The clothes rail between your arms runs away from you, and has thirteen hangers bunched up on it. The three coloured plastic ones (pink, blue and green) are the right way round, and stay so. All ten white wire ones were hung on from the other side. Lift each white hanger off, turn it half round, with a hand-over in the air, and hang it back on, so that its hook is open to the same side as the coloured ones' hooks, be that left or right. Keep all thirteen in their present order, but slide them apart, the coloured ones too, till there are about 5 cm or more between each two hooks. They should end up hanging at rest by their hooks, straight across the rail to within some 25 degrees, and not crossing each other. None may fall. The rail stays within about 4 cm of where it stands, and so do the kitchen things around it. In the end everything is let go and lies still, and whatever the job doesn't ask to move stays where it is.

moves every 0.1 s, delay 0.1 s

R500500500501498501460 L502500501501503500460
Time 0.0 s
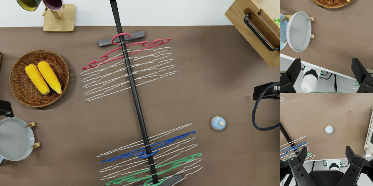C581 R591623271500600496600500494087e603580157 L399632253502599486592504539087e407582146

R500500500502495502460 L504500503503505500460
R499500500504489505460 L511500506506512500460
R499500500506483508460 L516500509510518500460
R500501499509478511472 L522501511513524501473
R502502496510474513482 L525500510515528501483
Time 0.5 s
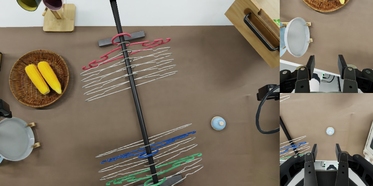C581 R590623272496600499600504505038e603580157 L401632256501600491596502529037e408582145

R502503494511472514500 L527500509517530501500
R502504492512471515500 L527500509517531502500
R500506492512470515500 L527501510517531502500
R499507493513470515500 L527502511517531501500
R498508493513470514500 L528503512517531501500
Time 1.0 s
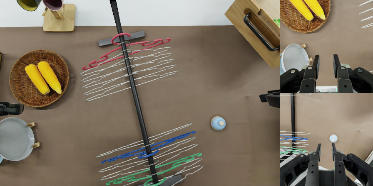C581 R589623272477597506590518540028e606579151 L412632264500599511600501492027e409582137

R498508494513470514500 L530503513517531500500
R498509494513470514500 L532503515517531500500
R497510494513471514500 L534503517517531500500
R497511495513471515500 L535503519516531500500
R496512495513471515500 L536503521516531499500
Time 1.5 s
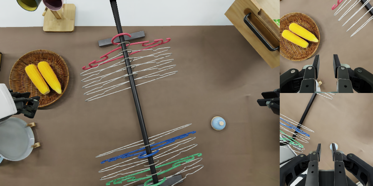C581 R588626270458591506564525573028e608579148 L423633272506595531589509455027e409581133

R495514494513470515500 L537504525516531499500
R495516494512470514500 L538504530516531499500
R493519493512470514500 L543506538516531500500
R493521493512470515500 L549508546516531500500
R491524492511469515500 L555511556514528500500
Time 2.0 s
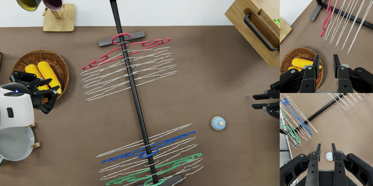C581 R586632268442581500529521593028e609579151 L438633283521587544565521427027e409582136

R491527492511469515500 L559512564513525500500
R488533491511470515500 L555512566509517500500
R486538490512470515500 L549513564506511500500
R480550486511472515500 L538521554503506500500
R475559483510473514500 L530528545502504499500
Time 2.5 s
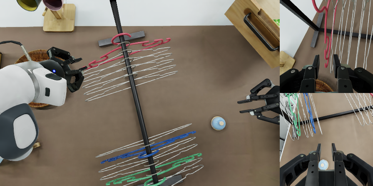C581 R582645265432571485489510599028e608581160 L456640302532582548546531417027e413584153

R471560482508481511500 L521528534502502499500
R468556482505487508500 L516524526
R465545485505494505500 L511512517
R462535486504497503500 L508502510
R467524488504499502500 L506496506
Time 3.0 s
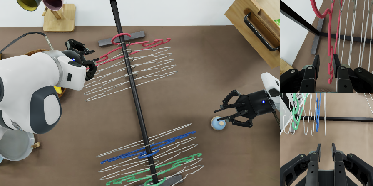C581 R571667259429565473468504595028e606583166 L462651312532582548544532416027e416588165

R473517490504500502500 L505494504
R484508493504501502500 L505495503
R493501495504501502500 L505496503
R498496497504501502500 L504498503
R499495498504501502500 L503499502
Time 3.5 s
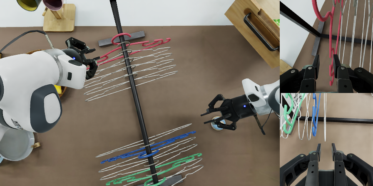C581 R564674256429565472466504594028e604583166 L463649312533581548544532416027e416588166

R499495498504501502500 L501500502
R499496498504501502500
R500496497503501501500
R500497497
R500498498
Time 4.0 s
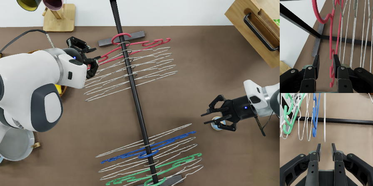C581 R563673256428565474467501594028e605582165 L463649313533581549544532416027e417588166

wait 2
R500502502
R500502502
R500501502
R500501502
R500501502
R500501502
R500501502
R497507500 L504505503
R494512498 L509510505
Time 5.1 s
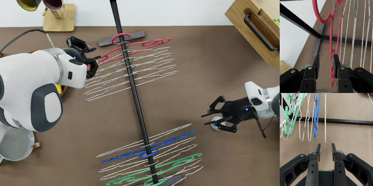C581 R563673255428565475468500595028e605582163 L463649313533581549544532416027e417589167

R490516496 L513516508
R488519493 L516519511
R487519492 L517521513
R486517492 L517521515
R488513493 L515518514
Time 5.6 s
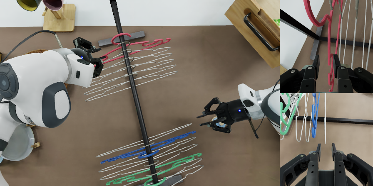C581 R560679254428565475467500595028e604582164 L467655315534581548543532416027e418590170

R489511494 L513515512
R490509494 L511511510
R491508495 L510510509
R491508495 L509509508
R490508495 L509509508
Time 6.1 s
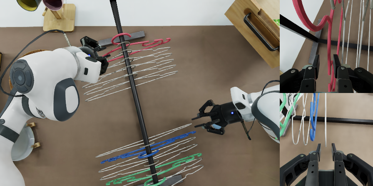C581 R557683253428565475467500595028e603582165 L470661319534581548543532416027e420593175

R490508495 L509510508
R489508495 L509510508
R492505496 L507508506
R495503497 L506504504
R497502498 L505502503
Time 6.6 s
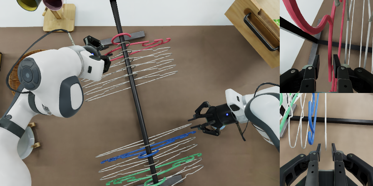C581 R554685251428565475467500595028e603582165 L471665321534581548543532416027e421595178

R498501499 L505500501
R499501499 L505499501
L504500500
L503500500
hold
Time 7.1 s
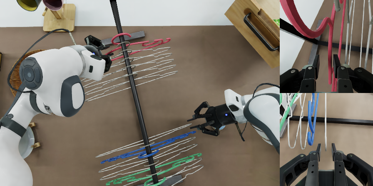C581 R553685251428565475467500594028e602582165 L472664322534581548543532416027e421595178

hold
L498501501
L497501501
L498500501
hold
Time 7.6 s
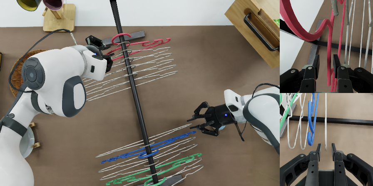C581 R553686251428565475467500594028e602582165 L473665322534581549544532416027e421596178

hold
hold
hold
hold
R500499499500500501472 L500500500500500500472
R500499499500500501472 L500500500500500500472
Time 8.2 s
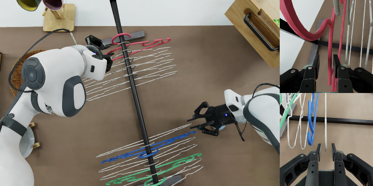C581 R553686251428565475467500595027e602582165 L473665322533581549544533416026e421596178

R500499499500500500474 L500500500500500500474
R500499499500500500489 L500500500500500500490
L499501500500500500493
L499501500500500500493
L500501499500500500493
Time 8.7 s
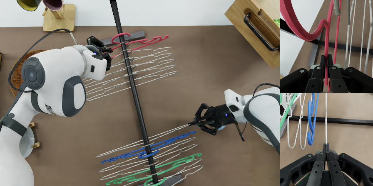C581 R553685251428564475467500595003e602582164 L473665322533581549544533416007e421596179

L500501499
L500501499
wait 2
R500496500 L498497506500501500493
R501491500 L497493512
R502487500 L495492521500503500493
R503484500 L493492527499504500493
R503483499 L490495539499505500493
R504483499 L488497550499505500493
R504488498497500499497 L489498551499505500493
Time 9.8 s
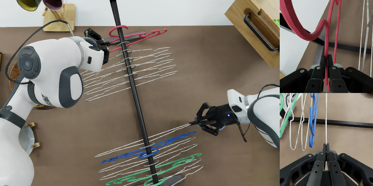C581 R553681252427564477468497595003e603582162 L469663331533581549543533416006e422601185

R504492498496500499497 L492499549500505500493
R504496498496499499498 L495500540500504500493
R504498498496499499497 L498500531500504500493
R504498498496499498498 L499501524500504499493
R504499499496499498498 L498501520500504499493
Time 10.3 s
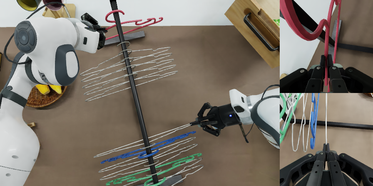C581 R553679251427564477468497595003e604581161 L467664344534581548543533416006e422611196

R503498500497499499498 L497499513500504500493
R502498502 L497498508499504500493
R502500503 L498498503499503500493
R502501503 L498498501499503500493
R501503503 L498498500499503500493
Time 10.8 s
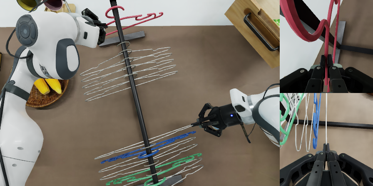C581 R554678251428564475467500595003e604581161 L467665348534580549542533416006e422616199

R500503502 L498498499499503500493
R499502501 L498498499499503500493
L499498499
hold
hold
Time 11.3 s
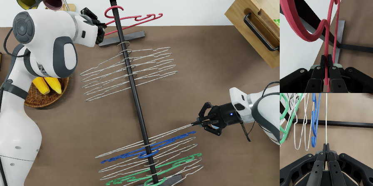C581 R554679251428564475467501594003e603582162 L466664348535581547540533415006e422616200

hold
hold
hold
hold
hold
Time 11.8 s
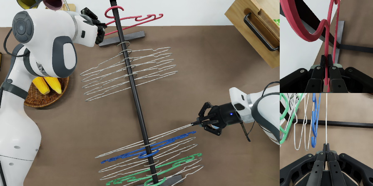C581 R554679251428564474467501594003e603582162 L466664348535581547540532414006e421616200

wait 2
R505496501 L500500500500500500514
R509492502 L500500500500500500511
R516487504 L500500500500500500511
R522484505
R531481509 L497494496
